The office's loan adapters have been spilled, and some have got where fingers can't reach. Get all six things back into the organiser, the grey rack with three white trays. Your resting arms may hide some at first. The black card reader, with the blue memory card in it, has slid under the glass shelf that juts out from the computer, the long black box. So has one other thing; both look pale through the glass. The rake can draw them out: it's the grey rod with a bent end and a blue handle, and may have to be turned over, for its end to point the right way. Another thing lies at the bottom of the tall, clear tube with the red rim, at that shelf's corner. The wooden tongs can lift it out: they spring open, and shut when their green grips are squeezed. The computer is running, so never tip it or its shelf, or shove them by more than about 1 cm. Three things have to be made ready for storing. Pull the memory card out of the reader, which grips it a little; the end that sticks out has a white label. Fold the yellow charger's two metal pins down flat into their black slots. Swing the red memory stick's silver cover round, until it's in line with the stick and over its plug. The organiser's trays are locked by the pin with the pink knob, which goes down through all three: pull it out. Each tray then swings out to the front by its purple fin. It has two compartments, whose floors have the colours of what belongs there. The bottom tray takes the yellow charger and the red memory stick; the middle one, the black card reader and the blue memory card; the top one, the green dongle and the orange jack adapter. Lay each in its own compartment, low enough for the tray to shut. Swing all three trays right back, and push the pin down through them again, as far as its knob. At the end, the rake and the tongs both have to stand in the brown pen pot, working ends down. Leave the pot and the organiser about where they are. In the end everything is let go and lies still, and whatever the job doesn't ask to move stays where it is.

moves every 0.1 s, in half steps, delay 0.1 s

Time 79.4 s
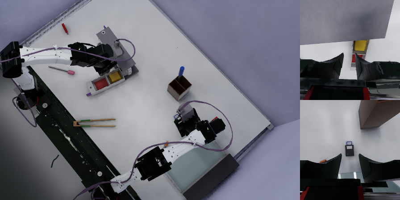C576 R535826303458570558581500558058 L444819367539589523552500415035

L447482545503498494500
L456476547507500491492
L455480545507502491492
L438486553505500493494
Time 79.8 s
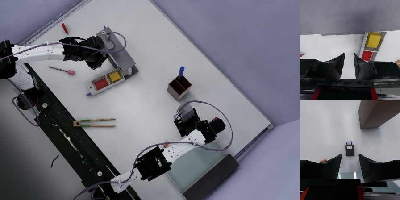C576 R535826303458570558581500558058 L433820374537590525555500417025

L450484545505498493500
L453480546507500491493
L455480545507502491493
L440484552505500493494
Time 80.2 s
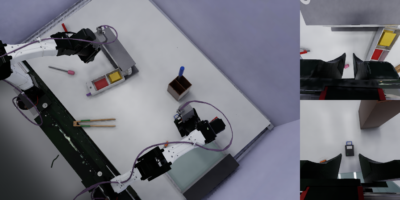C576 R535826303458570558581500558058 L425820381536589527559500419021

L452484544506500494500
L451484543506502494492
L451486543506504494493
L438488548503502494495
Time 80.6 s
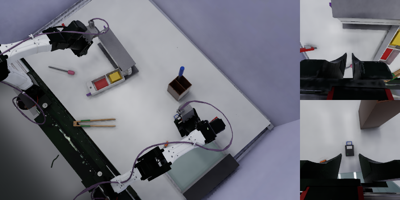C576 R535826303458570558581500558058 L417819388535589528563500422014

L450486541506500494500
L452486540506502494489
L451488538506504494489
L438490548504504495494
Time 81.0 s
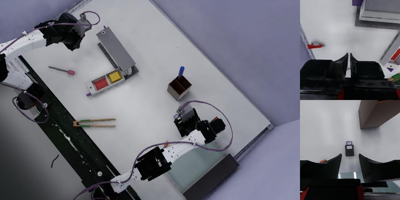C576 R535826303458570558581500558058 L408819396534589530566500425003

L449488539507502496500
L452488537507504496500
L452490537506506494500
L439492547504504495500
